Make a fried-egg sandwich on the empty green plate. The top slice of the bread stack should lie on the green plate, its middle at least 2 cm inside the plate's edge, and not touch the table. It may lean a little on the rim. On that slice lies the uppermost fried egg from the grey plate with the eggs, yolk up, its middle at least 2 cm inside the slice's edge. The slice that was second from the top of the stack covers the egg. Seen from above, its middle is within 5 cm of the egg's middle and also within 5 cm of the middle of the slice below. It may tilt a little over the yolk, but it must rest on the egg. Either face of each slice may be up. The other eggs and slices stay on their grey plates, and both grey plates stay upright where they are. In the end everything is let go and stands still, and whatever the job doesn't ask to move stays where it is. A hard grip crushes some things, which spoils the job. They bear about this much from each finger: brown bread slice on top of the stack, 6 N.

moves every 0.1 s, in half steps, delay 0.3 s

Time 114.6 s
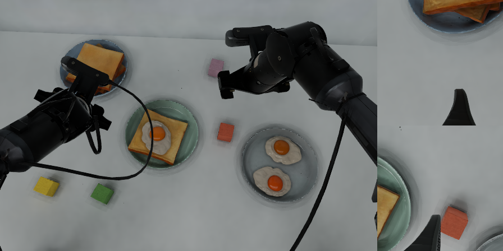C568 R530640321488597521598509517086 L440646316469583546582548468050

R504492502 L538514536505524542500
R502492502 L536512536506522540500
R502496502 L532508532508518534500
L526506526508516530500
L515502517507508520500
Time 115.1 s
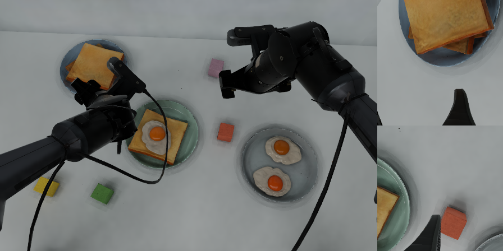C568 R530640321488597522598509517086 L450651323459574553558566453050

L511500515507506516500
L511498513507504516500
L511498513507504516500
L511500513507504516500
L511500513507504514500
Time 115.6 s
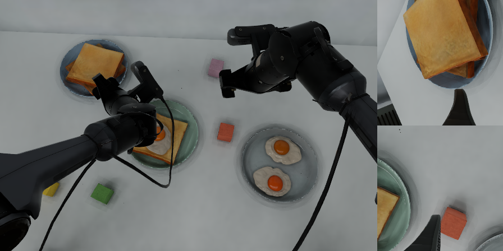C568 R530639321488597522598509516086 L454653326455567560545574450050

L511498513507506514500
L509498511505504512500
L504496508505502510500
L500494506504500508500
L498494504504498506500
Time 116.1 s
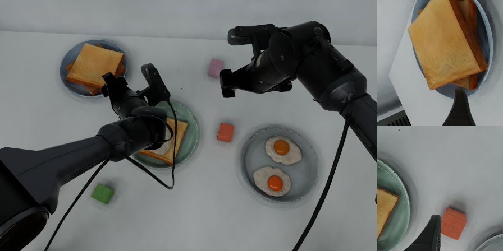C568 R530639321488597522598509516086 L457654328454563563537578450050

L498494502504498506500
L498494502502498506500
L498494502502498504500
L498496502
hold
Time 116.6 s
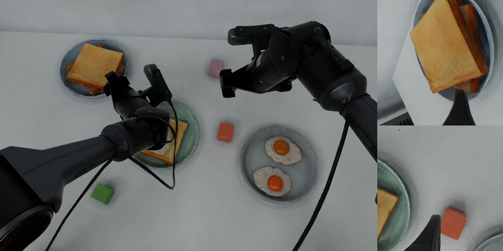C568 R530639321488597522598509516086 L457654329453561564535579450050

hold
hold
hold
L485502519496500496500
L470504538492500495500
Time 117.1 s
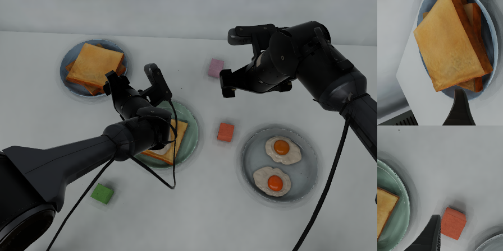C568 R530639321488597522598509516086 L457654329452560564534580451050

L457508555487500491500
L452512561485500489500
L454514563483502487500
L458514563483504487500
L460514561483504487500
L462514558485504487500
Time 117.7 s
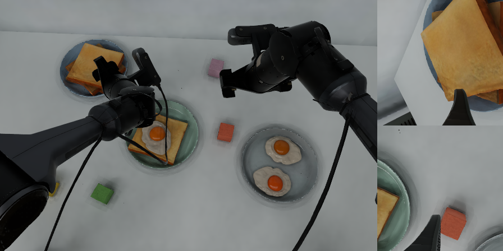C568 R530639321488597522598509516086 L449654339454566560538575447050

L476522540489504491500
L489532523494504492500
L501530510498504494500
L506524508500504494500
L506512506
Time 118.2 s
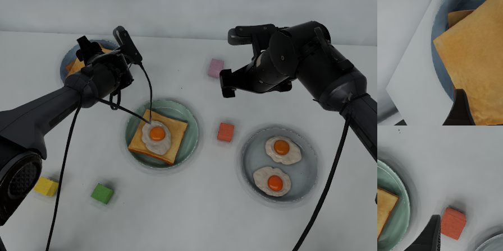C568 R530639321488597522598509516086 L440656349457573553542568441050

L504508504
L510506495
L513504487
L519504479
L524502474
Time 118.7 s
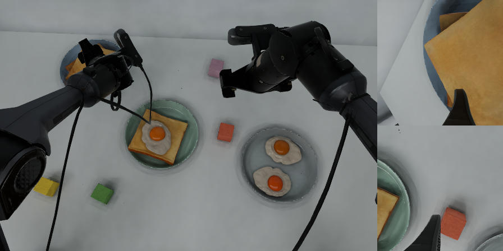C568 R530639321488597522598509516086 L441659349458574553543568440050

L521500483
L513498491
L506490496
L502480498
L519470477504502500500
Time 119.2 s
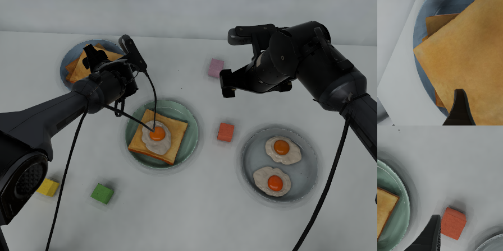C568 R530639321488597522598509516086 L444660346458574553543567440050

L535464456506502504500
L548474439512500507506
L548482439515500509506
L539490448514500507500
L522490463510498505500
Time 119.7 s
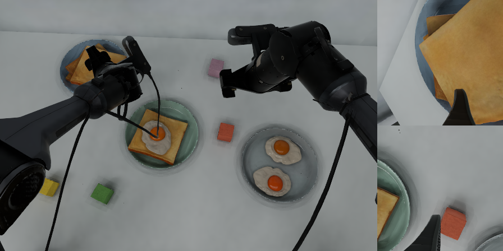C568 R530639321488597522598509516086 L449656341457571556541570441052

L516490471508498504500
L514490473508498504500
L512492473508500504500
L511492477506500504500
L509492481
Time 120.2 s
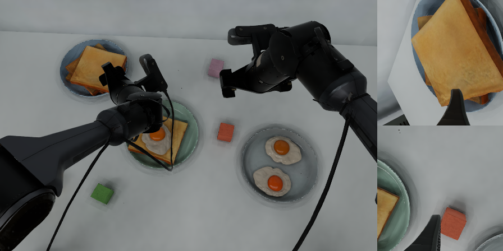C568 R530639321488597522598509516086 L456656333454565561537576447055

L507492482504500502500
L507494482
L505494482504500502500
L503494486
L501494490
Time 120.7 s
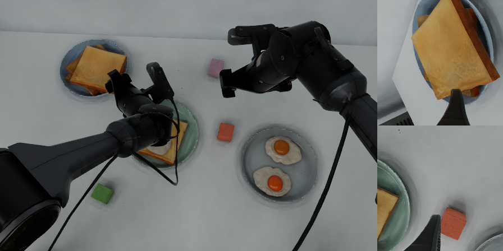C568 R530639321488597522598509516086 L458655330453562563535579449055

L498494494
L496496496
L496496496
L496496496
L496496496
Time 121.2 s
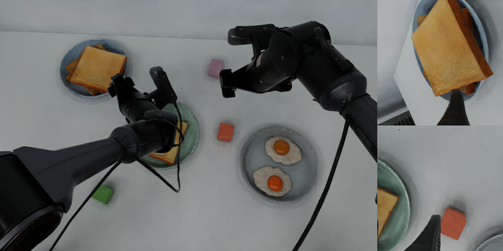C568 R530639321488597522598509516086 L460655328452560564534580450055

L496496496
L498496498
hold
hold
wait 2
L487512513494504494500
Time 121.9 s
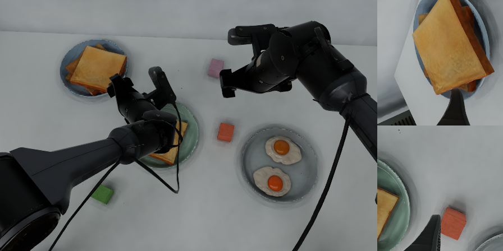C568 R530639321488597522598509516086 L459654328452560564534580451055

L474522528485508491500
L464534540475512486500
L461542546471516480500
L469544544473516480500
L479540545481514481500
L490534539489510487500
L498536532493508490500
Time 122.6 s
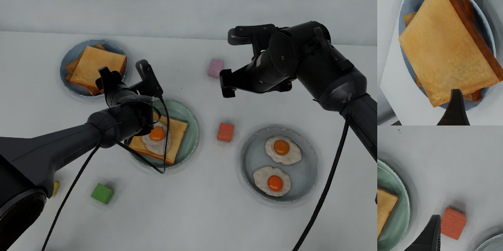C568 R530639321488597522598509516086 L450660334461573556537569437055

L500538526496504494500
L500536526498504494500
L503526520
L505516516
L507494516512502503500
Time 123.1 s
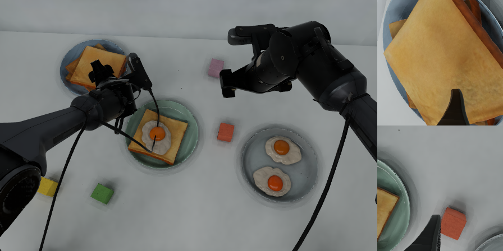C568 R530639321488597522598509516086 L447666339466577553538563433055

L505476516523502509500
L503464512529502514500
L502458506529500516500
L502456504531500516482
L504458502533500516482
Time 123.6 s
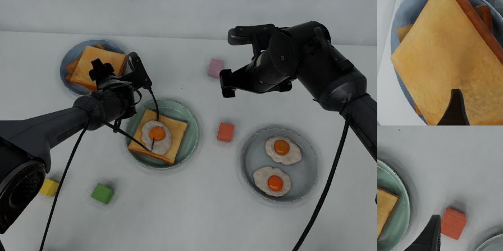C568 R530639321488597522598509516086 L447665341464571561534571438055

L502462502533500518474
L500464502533500518482
L498472504523500511481
L496484506510500505488
L496492504
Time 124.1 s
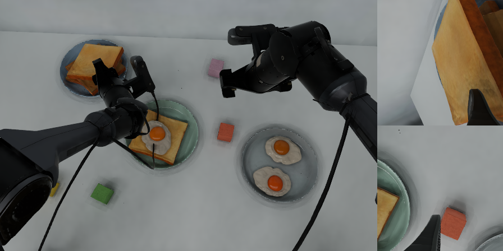C568 R530639321488597522598509516086 L448656341456550575524587456021

L498490502
L498476502
L498462502
L498468502
L498480502
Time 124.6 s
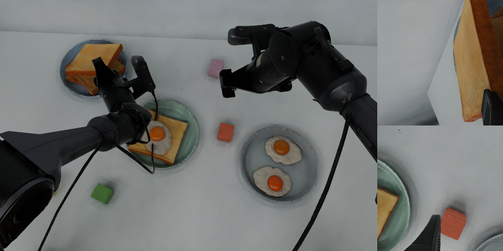C568 R530639321488597522598509516086 L448653342456546577521589460007

L498492502
L498496502
L498496504
L498496504
L498496502
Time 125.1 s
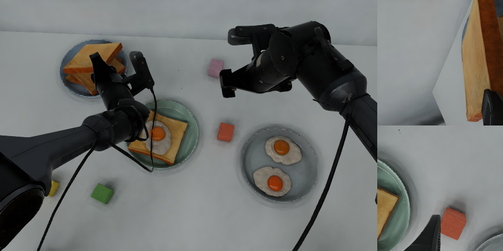C568 R530639321488597522598509516086 L447649342456546577521589459007

hold
hold
hold
L500490502
L500484502
L500476500
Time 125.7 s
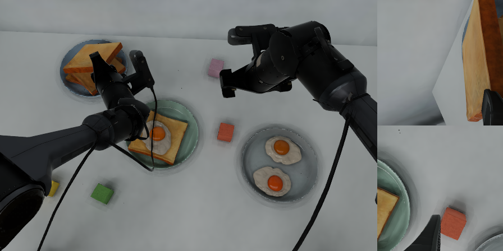C568 R530639321488597522598509516086 L448649342455546577521589459007

L500472500
L500480500
L500492500
hold
hold
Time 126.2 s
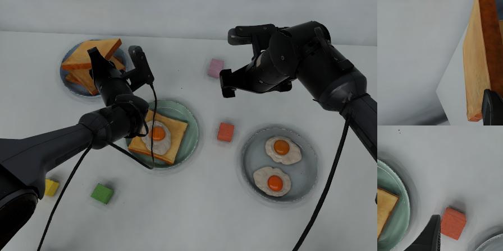C568 R530639321488597522598509516086 L448644342456546577521589460007

hold
L500472498
L500444498498502500500
L504442492496512498500
L507454486492522496500
L515480477488532495500
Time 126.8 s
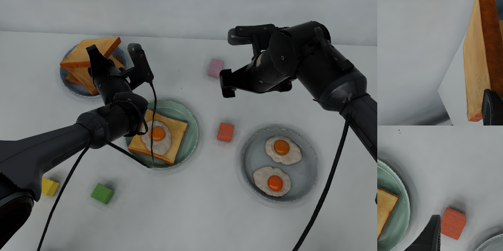C568 R530639321488597522598509516086 L448641342456546577521589459007

L520500471482538495500
L524512466482544495500
L526514464484546495500
L528514464486548495500
L528512464486550497500
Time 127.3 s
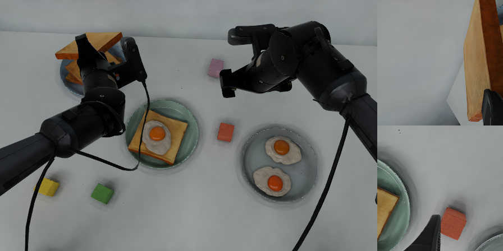C568 R530639321488597522598509516086 L449633338472552581515585450007

L530510464488552499500
L530512462490554501500
L531512458494552498500
L531512456494552498500
L533510454496554498500
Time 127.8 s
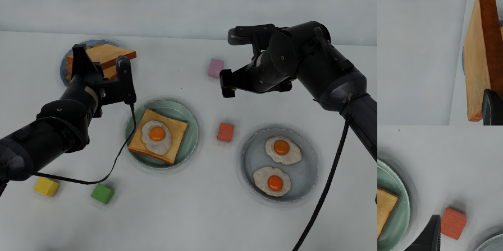C568 R530639321488597522598509516086 L452633331498559581499581441007

L535508454500556500500
L535510452502554496500
L535510450502554496500
L535508448504554494500
L537506448505552492500
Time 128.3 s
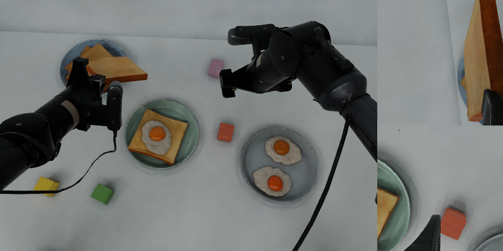C568 R530639321488597522598509516086 L454634324522560577482580443007

L537506444507554492500
L537504444509552489500
L536502442511552485500
L536502440511552483500
L538508442509550479500
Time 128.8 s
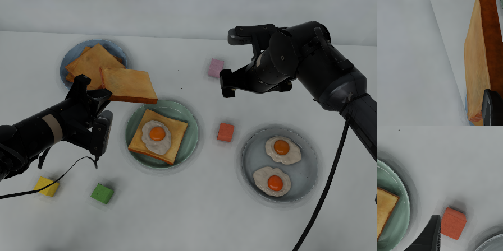C568 R530639321488597522598509516086 L459634314550555567466583457007

L538518442505546478500
L535524446505540478500
L529524448505536476500
L523530458507528478500
L518532467507522478500
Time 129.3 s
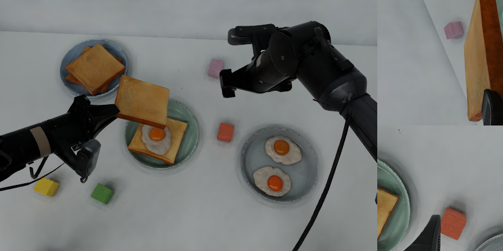C568 R530639321488597522598509516086 L463635306572545553464589473007

L513538477505514484500
L509536483503508488500
L507530488501504490500
L507518490499502490500
L507514492497500490500
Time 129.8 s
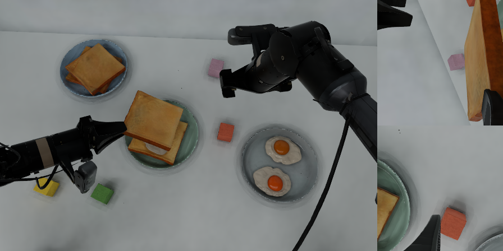C568 R530639321488597522598509516086 L466643300583536543468593484007

L507514492497500490500
L507514492497502490500
L507514490498502492500
L507514490496502492500
L507514490496500492500
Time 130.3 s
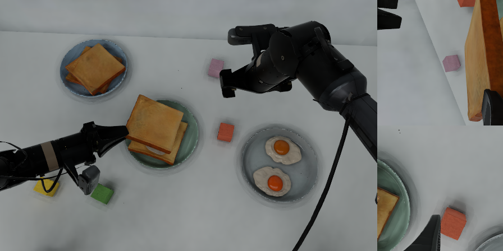C568 R530639321488597522598509516086 L465648300583535543468594485007

L507510490495500490500
L507502490497500490500
L507498490497502490500
L507498490497502490500
L507498490495502490500
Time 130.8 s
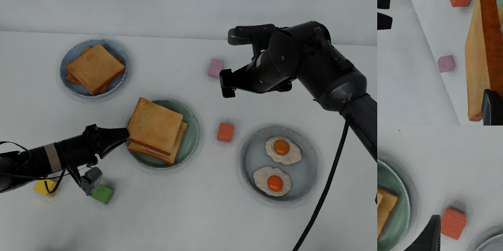C568 R530639321488597522598509516086 L465651300583535543468594485007

L509496489495502490500
L507496492496500492500
L504498494
hold
hold
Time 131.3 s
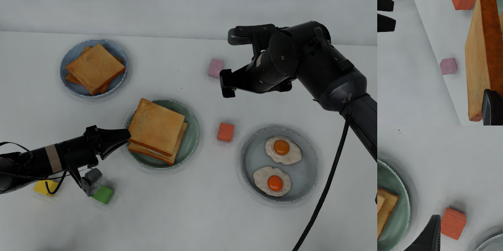C568 R530639321488597522598509516086 L466651299584533542471594485007

hold
hold
L500514500500500502500
L500530500498500504500
L498530500495500512524
